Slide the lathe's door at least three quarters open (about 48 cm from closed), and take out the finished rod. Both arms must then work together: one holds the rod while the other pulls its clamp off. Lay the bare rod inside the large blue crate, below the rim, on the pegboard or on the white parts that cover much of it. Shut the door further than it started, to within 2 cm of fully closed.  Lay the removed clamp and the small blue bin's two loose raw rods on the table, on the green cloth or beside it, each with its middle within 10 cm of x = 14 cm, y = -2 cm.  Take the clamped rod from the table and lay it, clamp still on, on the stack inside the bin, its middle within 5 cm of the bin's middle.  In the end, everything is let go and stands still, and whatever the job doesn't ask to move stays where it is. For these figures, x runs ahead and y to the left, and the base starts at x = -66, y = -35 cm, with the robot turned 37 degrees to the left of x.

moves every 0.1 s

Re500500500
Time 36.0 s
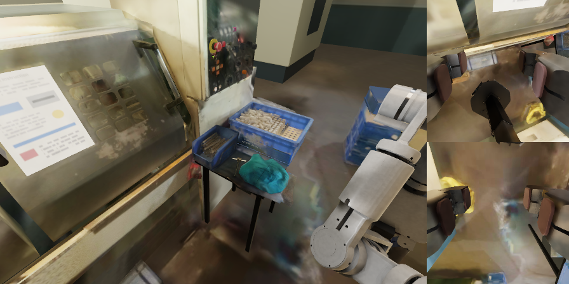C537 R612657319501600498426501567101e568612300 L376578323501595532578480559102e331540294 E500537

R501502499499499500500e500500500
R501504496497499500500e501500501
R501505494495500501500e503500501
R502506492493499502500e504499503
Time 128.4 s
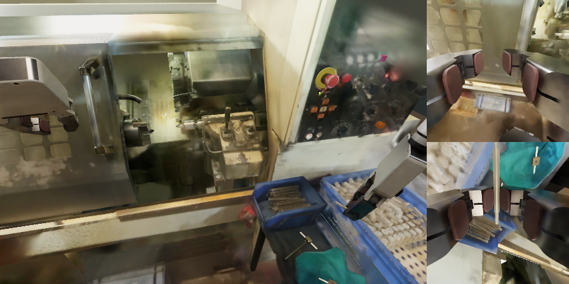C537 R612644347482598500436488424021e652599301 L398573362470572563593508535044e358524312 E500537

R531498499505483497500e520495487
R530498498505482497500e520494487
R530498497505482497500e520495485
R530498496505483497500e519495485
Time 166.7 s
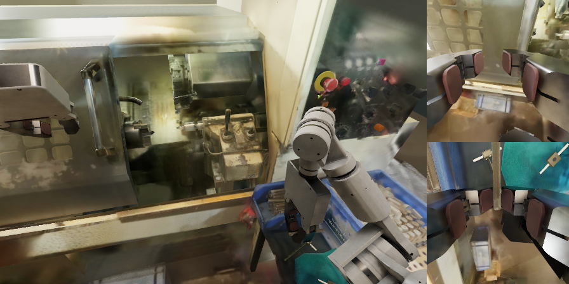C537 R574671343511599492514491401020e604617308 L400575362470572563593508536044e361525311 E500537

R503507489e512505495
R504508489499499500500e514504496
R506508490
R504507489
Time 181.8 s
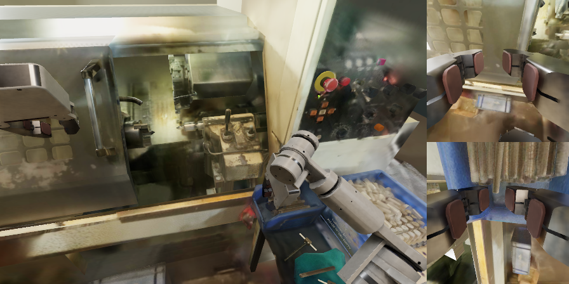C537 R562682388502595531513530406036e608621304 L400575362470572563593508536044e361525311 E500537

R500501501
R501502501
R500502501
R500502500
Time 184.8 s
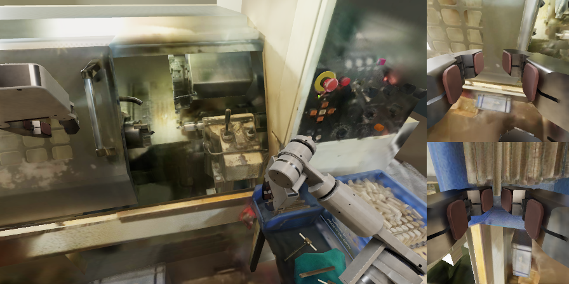C537 R562686390502595532513531406023e609623303 L400575362470572563593508536044e361525311 E500537

R501499500500500500495
R499499498498499500495
R498499497497499500500
R496499495495498499500
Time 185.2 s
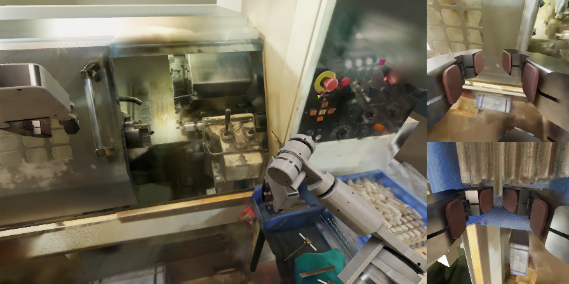C537 R562687388502596529513528405018e608622303 L400575362470572563593508536044e361525311 E500537

R495499493492497498500
R494498493491497498500
R494497493492497498500
R494497494493498498500
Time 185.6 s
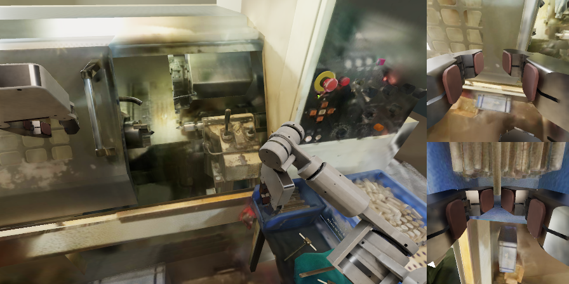C537 R559687384505599515519514403018e602614310 L400575362470572563593508536044e361525311 E500537

R493498494493498499500
R495498497496498499500
R496498498
R495499497498499500500
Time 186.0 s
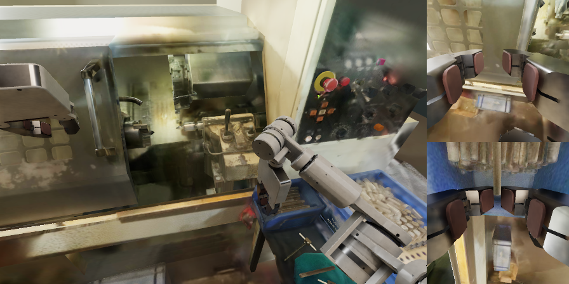C537 R557687382505599510521508403018e599610312 L400575362470572563593508536044e361525311 E500537

R496500498
R498499499
R499499499499500500514
R499500500499500500514
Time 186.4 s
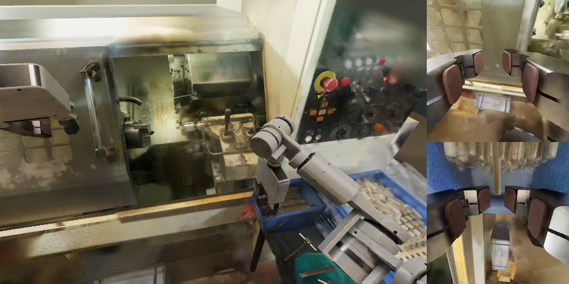C537 R557687382506600508522507403027e597609313 L400575362470572563593508536044e361525311 E500537

hold
hold
hold
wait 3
R503499501
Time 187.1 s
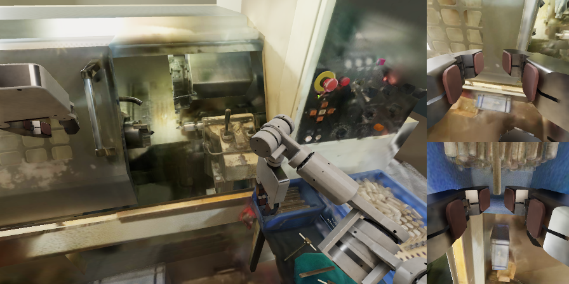C537 R557687382506600508522506403032e597609313 L400575362470572563593508536044e361525311 E500537

R506499501
R506499501
R505500501
R505500501
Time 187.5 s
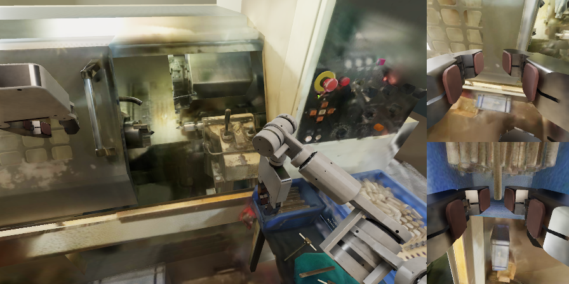C537 R559687383506600508522507403032e599609313 L400575362470572563593508536044e361525311 E500537

R505500501
R503499501
R503499501
R503500501
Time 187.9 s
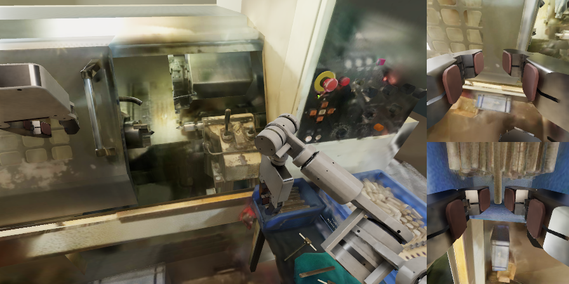C537 R560687383506600508522507403032e600609313 L400575362470572563593508536044e361525311 E500537

R503500501
R503499500
R503499500
R502500501
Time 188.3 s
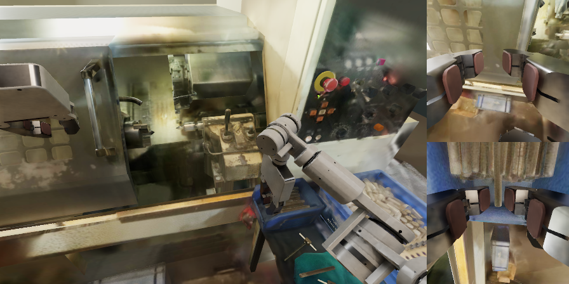C537 R561687383506600508522507403032e600609313 L400575362470572563593508536044e361525311 E500537

R502500501
R503500500
R503499500
R502500501
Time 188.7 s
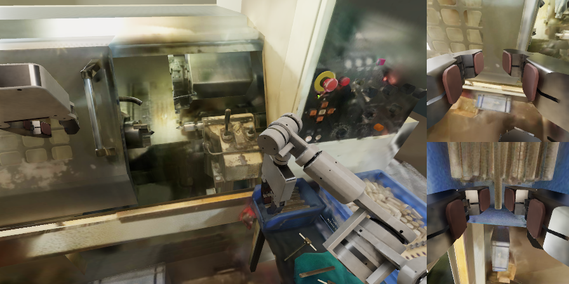C537 R562687384506600508522507403032e601609313 L400575362470572563593508536044e361525311 E500537

R502500501
R502499500
R503499500
R503500501
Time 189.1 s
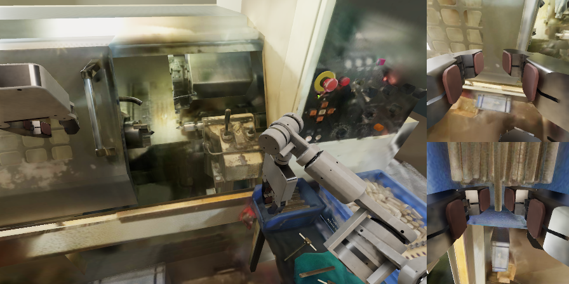C537 R563687384506600508522507403032e601609313 L400575362470572563593508536044e361525311 E500537

hold
hold
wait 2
R500499499500500500495
R500499499500500500495
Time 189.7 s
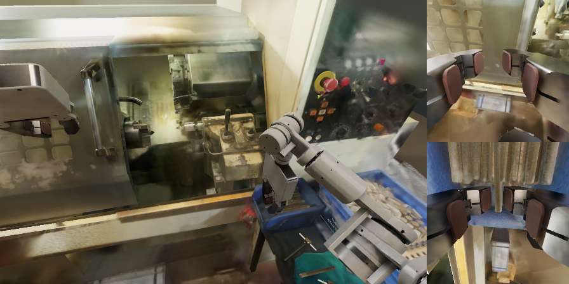C537 R564687384506600508522507403028e602609313 L400575362470572563593508536044e361525311 E500537

R500500499500500500493
R500500499500500500493
hold
hold
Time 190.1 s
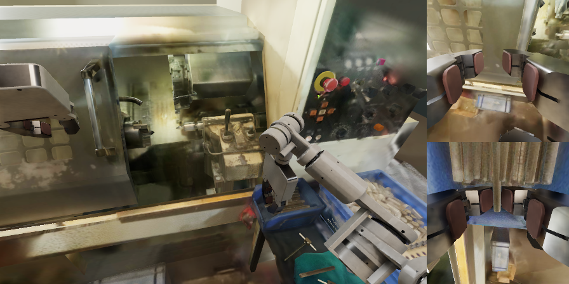C537 R563686384505599508522507403020e602609313 L400575362470572563593508536044e361525311 E500537

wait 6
R500499500
hold
R500498500
R500497500
R499495500
R499494500
R500492500
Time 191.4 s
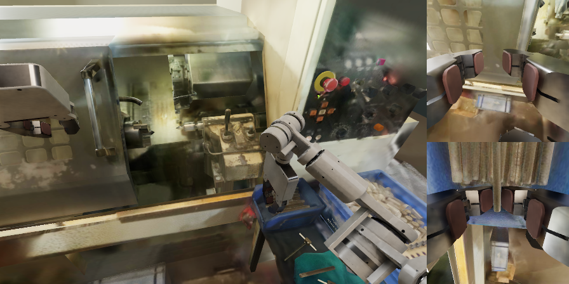C537 R564686383506600508522506403020e602609314 L400575362470572563593508536044e361525311 E500537

R499491499
R499494500
R500498501
hold
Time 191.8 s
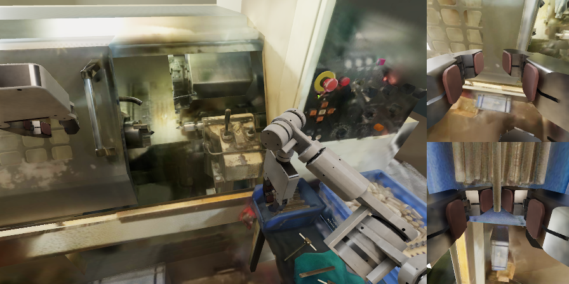C537 R564683383506600508522507403020e601607314 L400575362470572563593508536044e361525311 E500537

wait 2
R498486499
R496473499
R495465501
R495462500
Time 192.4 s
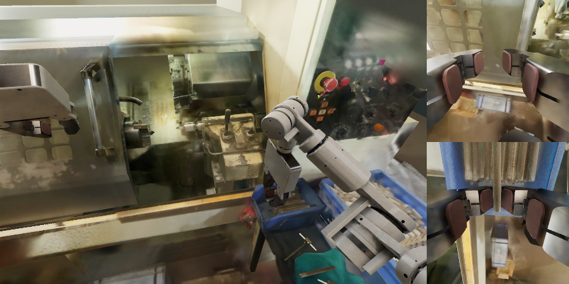C537 R562672382506600507522506403020e600603317 L400575362470572563593508536044e361525311 E500537

R497462493
R499463486500500499500
R501479486
R502494488499500500500
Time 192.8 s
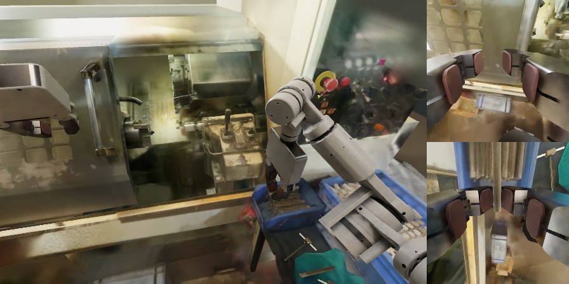C537 R562659378507599508522506403020e598598319 L400575362470572563593508536044e361525311 E500537

R504499487
R505500488
R504499487499501500500
R504499487
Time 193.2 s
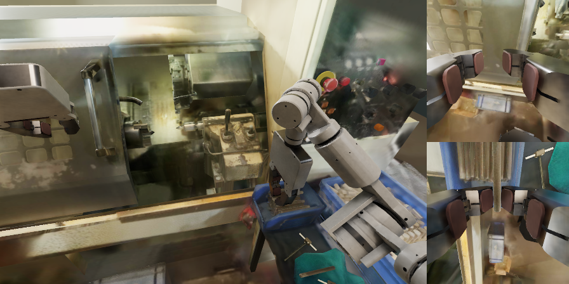C537 R564659373507600506521505402020e599601318 L400575362470572563593508536044e361525311 E500537

R504500488
R503500490499500499500
R503501490
R504502488
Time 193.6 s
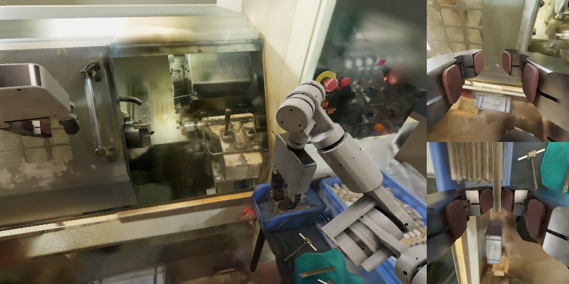C537 R566660367508600505521504402020e600604317 L400575362470572563593508536044e361525311 E500537

R504503487499500500500
R504503488
R505503488499501500500
R505503487498501500500
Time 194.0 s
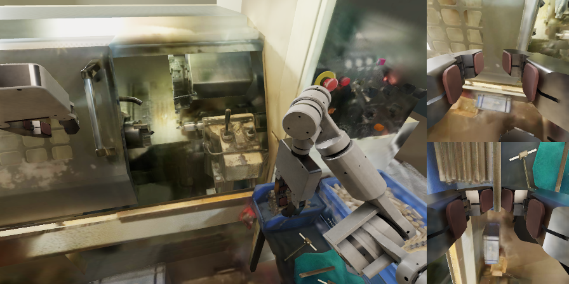C537 R568661362508600504521502402020e601607315 L400575362470572563593508536044e361525311 E500537

R504503487
R503503490
R503505490499500499500
R504507489
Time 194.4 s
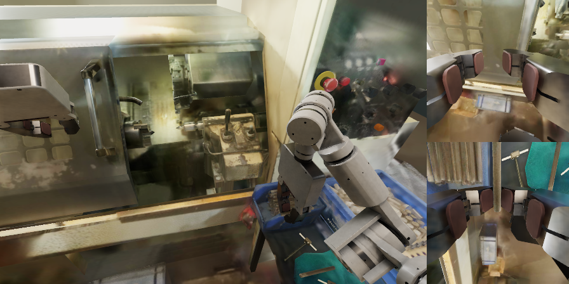C537 R569663357508600502521500402020e601610313 L400575362470572563593508536044e361525311 E500537

R504507489499500500500
R504508489498500500500
R504508490
R504508490499501499500
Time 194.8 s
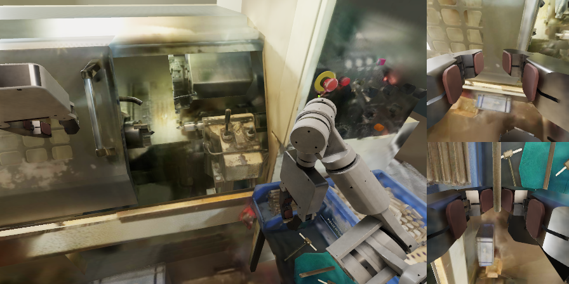C537 R571666353509600500520498402020e603614311 L400575362470572563593508536044e361525311 E500537

R504508489
R504506490499500500500e508503497
R504507491498500500500e509502498
R505508492
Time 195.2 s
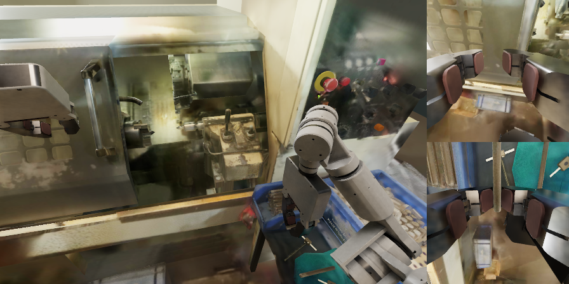C537 R573669348509600498520496402020e605616309 L400575362470572563593508536044e361525311 E500537

R504509491499501499500
R504510490
R504510490498500499500
R504509490
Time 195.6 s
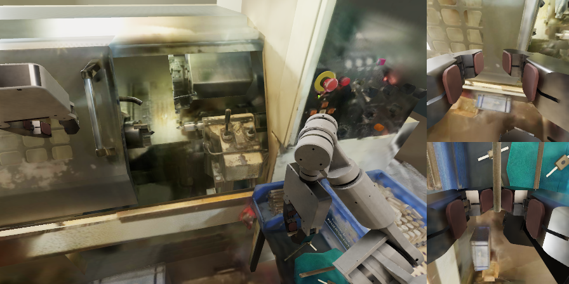C537 R575674345510599496519494402020e606619306 L400575362470572563593508536044e361525311 E500537

R504509491499501500500
R503509492e509503497
R503508491498500499500e509502497
R504508491
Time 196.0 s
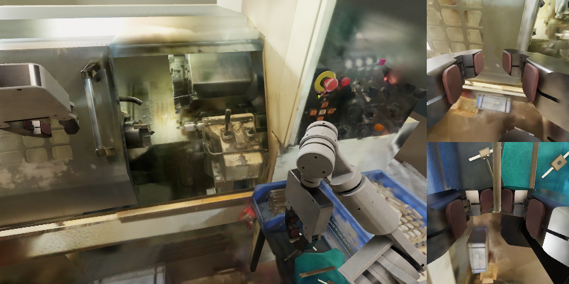C537 R576677341511599494519492402020e609622304 L400575362470572563593508536044e361525311 E500537

R504509491
R504510490499501500500
R504509490
R504509490498500499500
